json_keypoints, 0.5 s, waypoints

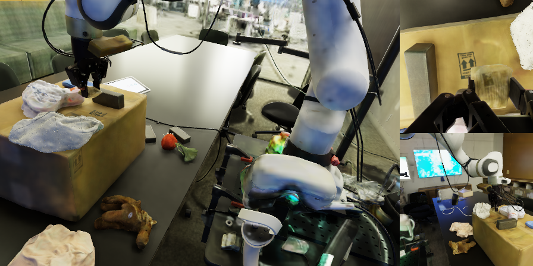R 661 61 355, 1 -3 -100, 13 99 -3, 45. Camera 177 666 688, 17 -84 -51, -94 -29 16
{"arm": {"points": [659.4, 65.3, 474.6, 656.4, 29.1, 355.7, 665.0, 93.5, 353.6]}}

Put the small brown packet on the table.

{"arm": {"points": [655.2, 65.7, 512.7, 653.6, 53.2, 392.6, 656.7, 78.5, 392.7]}}
